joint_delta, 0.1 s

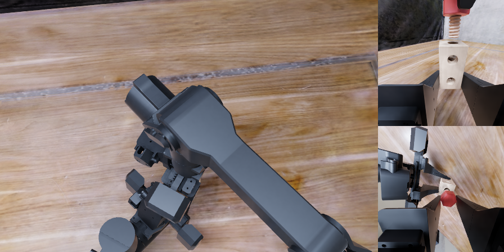R joints 36 118 117 -89 0 -18, 312 -21 167, 0 0 -100, 81 -58 0, 21. L joints -33 114 22 83 17 2, 315 -16 77, 64 -76 -15, -77 -64 1, 25. Camera 157 -4 766, 38 -4 -92, -11 -99 -1

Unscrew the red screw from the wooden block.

R499499503499497496490 L502510499511502502475
